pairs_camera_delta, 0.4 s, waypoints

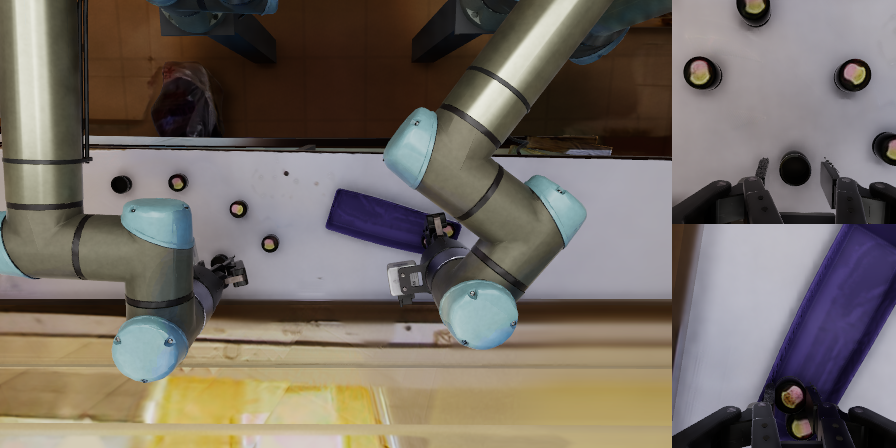R 160 32 837, 1 -21 98, -18 -96 -21, 29. L -202 73 854, 2 -21 98, 98 -17 -5, 48. Camera 848, -1 21 -98

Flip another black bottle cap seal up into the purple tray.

R: position x=+5 y=+2 z=+1 rotation rx=-0.1 ry=-0.1 rz=+0.0 grip=+13 | L: position x=+0 y=-2 z=+7 rotation rx=-0.1 ry=+0.0 rz=-0.1 grip=-41
